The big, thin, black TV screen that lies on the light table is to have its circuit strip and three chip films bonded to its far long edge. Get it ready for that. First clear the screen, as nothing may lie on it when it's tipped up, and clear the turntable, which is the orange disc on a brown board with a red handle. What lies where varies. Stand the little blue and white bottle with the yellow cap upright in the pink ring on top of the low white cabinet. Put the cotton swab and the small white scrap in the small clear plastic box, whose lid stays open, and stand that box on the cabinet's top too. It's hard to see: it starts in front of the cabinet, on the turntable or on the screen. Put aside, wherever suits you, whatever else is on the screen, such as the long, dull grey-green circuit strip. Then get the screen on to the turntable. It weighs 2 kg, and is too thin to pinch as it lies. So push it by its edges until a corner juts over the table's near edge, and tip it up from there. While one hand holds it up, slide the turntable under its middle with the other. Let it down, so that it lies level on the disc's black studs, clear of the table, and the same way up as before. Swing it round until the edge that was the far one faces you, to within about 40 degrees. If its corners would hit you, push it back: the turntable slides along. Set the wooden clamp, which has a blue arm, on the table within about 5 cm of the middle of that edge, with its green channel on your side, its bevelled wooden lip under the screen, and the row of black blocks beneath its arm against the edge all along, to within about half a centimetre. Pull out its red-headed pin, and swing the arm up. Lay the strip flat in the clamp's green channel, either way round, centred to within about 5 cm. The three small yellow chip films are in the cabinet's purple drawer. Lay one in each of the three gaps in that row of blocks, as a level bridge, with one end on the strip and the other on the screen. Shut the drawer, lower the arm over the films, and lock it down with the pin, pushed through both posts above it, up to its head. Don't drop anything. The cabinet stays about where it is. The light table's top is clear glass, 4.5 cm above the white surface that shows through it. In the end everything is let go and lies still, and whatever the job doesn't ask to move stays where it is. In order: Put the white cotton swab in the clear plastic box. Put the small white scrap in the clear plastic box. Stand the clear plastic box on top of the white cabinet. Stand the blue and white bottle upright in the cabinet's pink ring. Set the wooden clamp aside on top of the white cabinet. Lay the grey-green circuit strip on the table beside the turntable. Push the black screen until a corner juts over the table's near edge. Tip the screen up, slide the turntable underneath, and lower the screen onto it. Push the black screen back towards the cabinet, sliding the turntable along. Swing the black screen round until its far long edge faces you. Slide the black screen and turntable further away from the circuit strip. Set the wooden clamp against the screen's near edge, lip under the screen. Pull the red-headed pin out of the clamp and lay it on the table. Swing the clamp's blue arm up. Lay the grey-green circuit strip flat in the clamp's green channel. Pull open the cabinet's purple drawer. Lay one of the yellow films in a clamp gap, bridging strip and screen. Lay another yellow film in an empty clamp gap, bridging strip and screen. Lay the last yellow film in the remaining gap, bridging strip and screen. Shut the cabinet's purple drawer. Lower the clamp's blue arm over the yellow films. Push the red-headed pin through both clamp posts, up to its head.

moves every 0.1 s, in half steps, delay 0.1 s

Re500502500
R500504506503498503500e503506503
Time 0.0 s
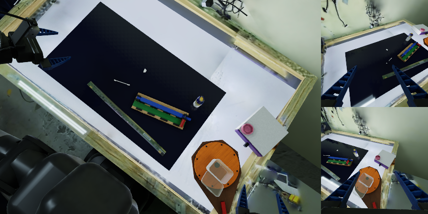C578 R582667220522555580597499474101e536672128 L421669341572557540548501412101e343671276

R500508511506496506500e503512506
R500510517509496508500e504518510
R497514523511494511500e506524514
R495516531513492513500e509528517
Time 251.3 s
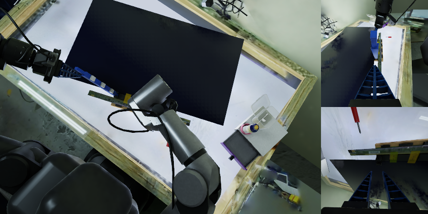C578 R514711297524596513410517540029e527629230 L430689320585550482478501402000e345639275

R586508419506518503500
R586508422506518503500
R584508423507518504500e570514409
R586508422507520504500e566522402
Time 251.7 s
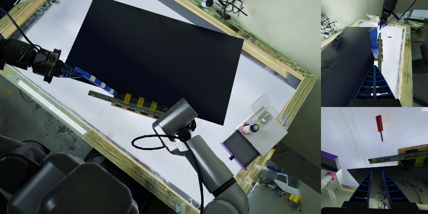C578 R532712281524596515416513552029e542627213 L430689320585550482478501402000e345639275

R582510420507520504500
R583508422507518504500
R584508420507518504500
R584508420507520504500
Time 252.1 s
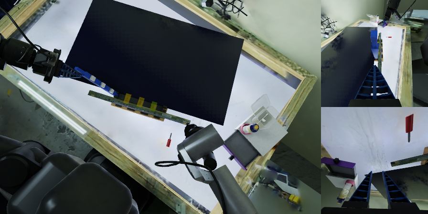C578 R550713266523596518423507564029e552630193 L430689320585550482478501402000e345639275

R582510420504520504500
R583512422504520504500
R583512425507518504500
R577524433506514503500
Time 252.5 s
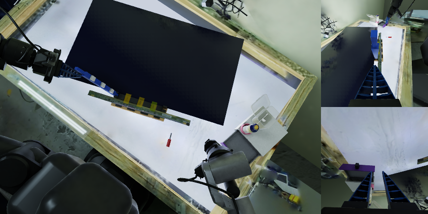C578 R567715251523595519432502573029e555633174 L430689320585550482479501402000e345639275

R575534442501510501500
R555534456
R539528469e501520479
R517516486e503516489
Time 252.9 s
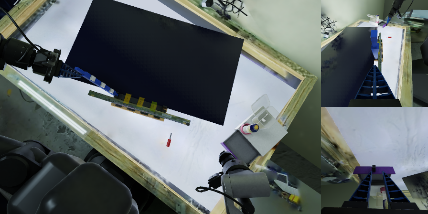C578 R580720241524595520436500576029e555636164 L430689320585550482479501402000e345639275

R506510491
hold
hold
hold
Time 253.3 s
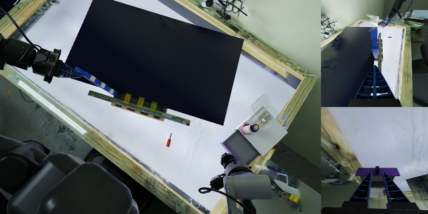C578 R581722240523595519436500577029e555638163 L430689320585550482479501402000e345639275

hold
R507518510 L510494496
R516536518 L521488493
R530532527 L540476488
R545516537 L552470484501502501500
R551504545 L575464476503502506500
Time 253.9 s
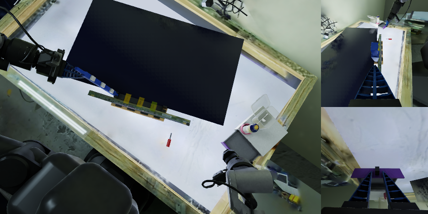C578 R587726244524595519436500577029e556639168 L436686318585550482479499402000e346638276

R553502546 L588464471503502508500
R553500546 L597470467504504507500
R553500546 L597482467504504507500
R534500534 L599496466504506507500
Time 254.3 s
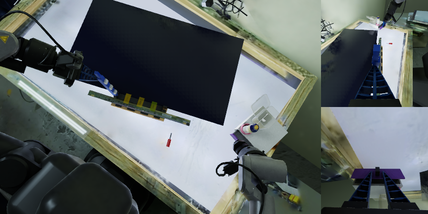C578 R598727253524595519436500577029e558642179 L454681313582555482480499402000e350636282

R520502520 L599508466504508507500
R510502513 L595522467504506507500
R507502510 L593532468504506507500
R503500506 L588548468504506507500
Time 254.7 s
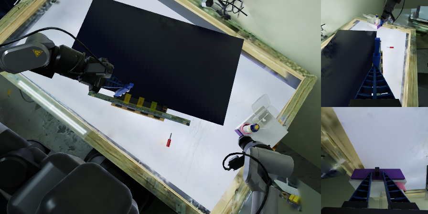C578 R602727257524595519436500577029e558643184 L474684307578560481477499403000e361634293

L583556470503506508500
R482488490 L569570473501506510500
R463478478 L564578478503506508500
R429472486 L548578486503504508500
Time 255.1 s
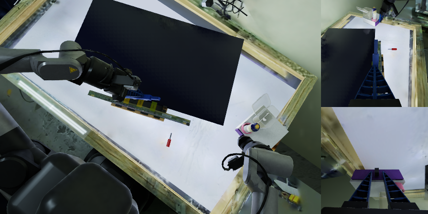C578 R600726256524595519436500577029e558643183 L490696302574564480474500403000e377634303

R402472499 L535574487503504508500
R388472513 L524562493501502507500
R388474516 L516554496
R387478518499490501500 L510548499501500504500
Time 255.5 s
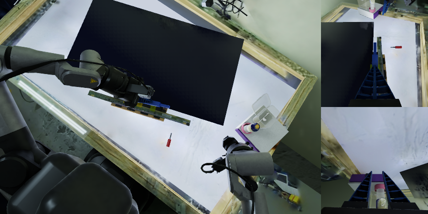C578 R581721256524595519437500578029e557638178 L498709299570568479472500404000e389636308

R387484515496484504500 L507550499501502504500e533504507
R387492509492476506500 L507540499501502504500
R385498508487470507500 L504534501
R385504505484466510500 L503522503
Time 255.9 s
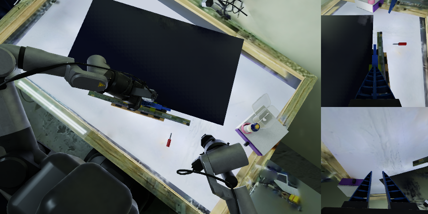C578 R559718258518597517428501570029e556635182 L499718298568570479471500404000e394637309

R384506503484464510500 L499516501
R385508502484464510500 L499508501
R383508502484464510500
R393506501486466509500
